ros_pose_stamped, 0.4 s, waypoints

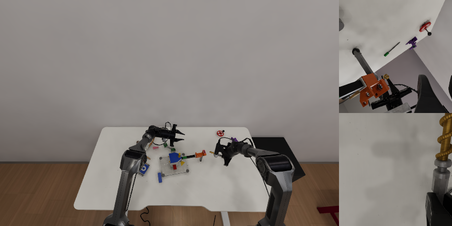R 401 -257 90, 23 5 -97, 92 -34 20, 8. L 514 8 150, 15 -86 -48, 82 -16 55, 26. Camera -49 76 1019, 67 2 -75, 1 -100 -2
right_pose: {position: {x: 0.4009, y: -0.2572, z: 0.0903}, orientation: {x: 0.812, y: 0.571, z: 0.109, w: 0.047}}
right_gripper: {position: 0.0076}
left_pose: {position: {x: 0.5137, y: 0.0079, z: 0.1500}, orientation: {x: 0.741, y: 0.438, z: -0.178, w: 0.477}}
left_gripper: {position: 0.0264}

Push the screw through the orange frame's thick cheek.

right_pose: {position: {x: 0.4361, y: -0.2463, z: 0.1126}, orientation: {x: 0.633, y: 0.754, z: 0.139, w: 0.106}}
right_gripper: {position: 0.0000}
left_pose: {position: {x: 0.5136, y: 0.0080, z: 0.1501}, orientation: {x: 0.745, y: 0.433, z: -0.178, w: 0.474}}
left_gripper: {position: 0.0263}
